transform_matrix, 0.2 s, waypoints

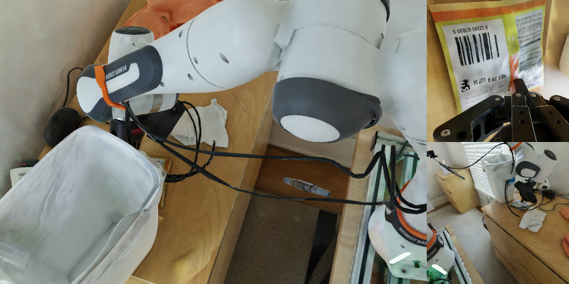R 607 54 24, -1 47 -88, -3 88 47, 0. Camera 275 439 991, 15 -47 -87, -95 -31 0
matrix: -1.000 -0.026 -0.012 0.607 -0.028 0.881 0.472 0.054 -0.002 0.472 -0.882 0.024; gripper: 0.000

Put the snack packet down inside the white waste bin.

matrix: -0.990 0.123 0.061 0.545 0.138 0.883 0.450 0.047 0.002 0.454 -0.891 0.020
